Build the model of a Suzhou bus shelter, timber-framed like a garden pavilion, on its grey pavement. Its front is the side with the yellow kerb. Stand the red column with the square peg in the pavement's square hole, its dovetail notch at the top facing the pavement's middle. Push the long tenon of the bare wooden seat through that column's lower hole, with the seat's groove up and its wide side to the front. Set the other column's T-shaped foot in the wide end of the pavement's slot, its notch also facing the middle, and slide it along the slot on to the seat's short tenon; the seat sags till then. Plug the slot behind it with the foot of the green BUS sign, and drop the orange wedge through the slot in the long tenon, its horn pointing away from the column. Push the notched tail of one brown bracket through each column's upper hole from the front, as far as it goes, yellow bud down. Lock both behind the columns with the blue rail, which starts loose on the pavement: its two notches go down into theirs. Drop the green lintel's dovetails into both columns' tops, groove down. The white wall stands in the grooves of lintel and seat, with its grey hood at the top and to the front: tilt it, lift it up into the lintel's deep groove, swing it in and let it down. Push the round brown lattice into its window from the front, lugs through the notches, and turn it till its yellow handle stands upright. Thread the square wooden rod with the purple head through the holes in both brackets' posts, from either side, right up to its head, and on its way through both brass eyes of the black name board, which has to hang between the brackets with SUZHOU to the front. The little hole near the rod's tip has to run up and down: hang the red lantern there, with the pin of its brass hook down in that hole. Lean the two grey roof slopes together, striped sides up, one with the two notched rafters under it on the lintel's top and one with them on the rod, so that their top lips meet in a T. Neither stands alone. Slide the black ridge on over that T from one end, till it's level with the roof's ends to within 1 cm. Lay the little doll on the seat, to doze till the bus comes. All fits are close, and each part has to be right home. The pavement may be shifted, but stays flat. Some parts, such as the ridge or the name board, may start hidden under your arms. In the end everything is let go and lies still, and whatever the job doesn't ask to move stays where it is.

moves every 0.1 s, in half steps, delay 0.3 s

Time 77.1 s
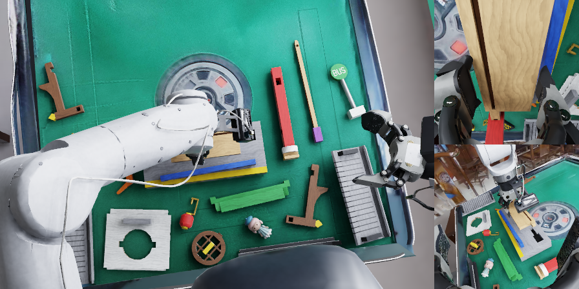C581 R555704283403505524524526593120e645659205 L486764291504600502513502401063e442644255

L492500497e504488499
L492500497e506488499
L488498496
L492500497
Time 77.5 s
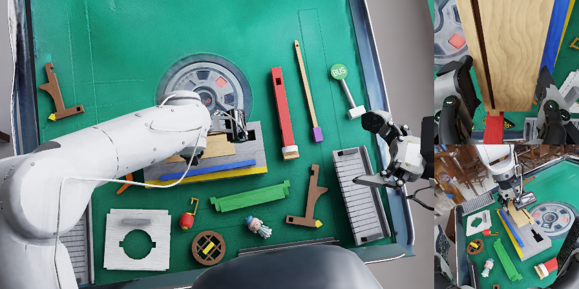C581 R555704283403505524524526593120e645659205 L484764291504600502513502401063e441644254

L494500499
L496500499
L494500499
L494502497500500502490
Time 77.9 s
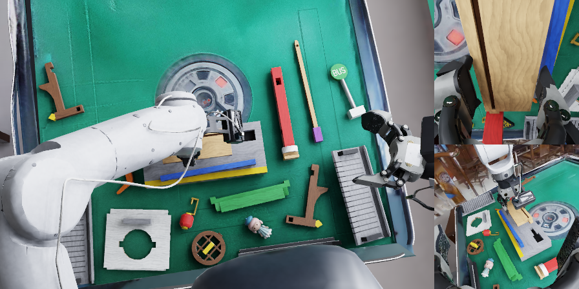C581 R555704283403505524524526593120e645659205 L482764291504600502513502401063e441642254

L496500497
hold
hold
hold
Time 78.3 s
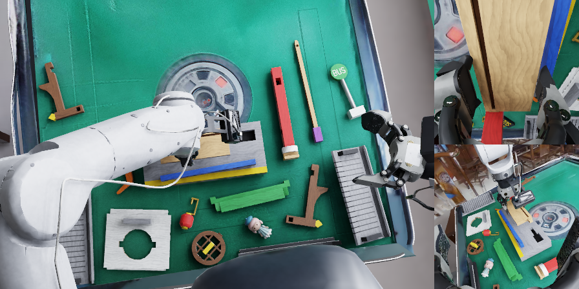C581 R555704283403505524524526593120e645659205 L481764291503600502513502401063e441642254

L500500498500500500518
L500500500500500500518
L502500500500500500515
hold
hold
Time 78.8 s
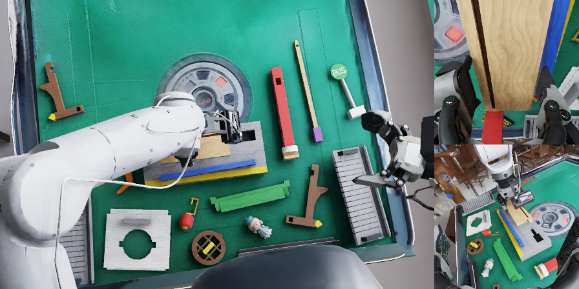C581 R555704283403505524524526593120e645659205 L481764290503600502513502401076e441642254

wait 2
L500480500
L500458500
L500442500
L500440500
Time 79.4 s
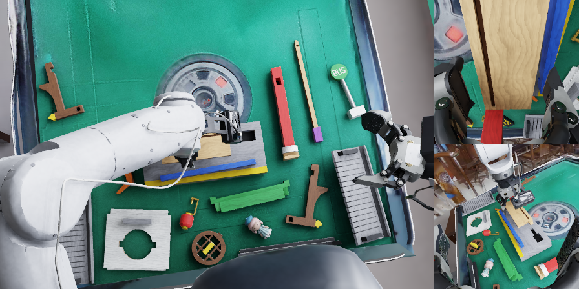C581 R555704283403505524524526593120e645659205 L481763290502600502513502401079e440641254

L500464500
L500488500
L499500496
hold
